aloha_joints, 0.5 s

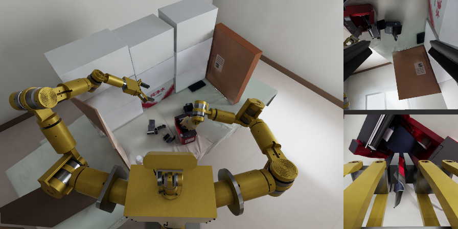R joints -13 81 19 -86 51 96 116, 467 -77 141, 42 15 -90, -48 -81 -35, 7. L joints -69 74 94 -100 -32 -37 93, 562 139 382, 35 -56 -75, 92 35 17, 90. Camera -193 -15 1255, 56 2 -83, 2 -100 -1
[-1.204, 1.286, 1.642, -1.743, -0.558, -0.641, 1.622, 0.99, -0.230, 1.412, 0.333, -1.495, 0.886, 1.668, 2.029, 0.08]

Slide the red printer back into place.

[-1.204, 1.286, 1.642, -1.743, -0.558, -0.641, 1.622, 1.00, -0.201, 1.452, 0.259, -1.466, 0.909, 1.623, 1.719, 0.40]
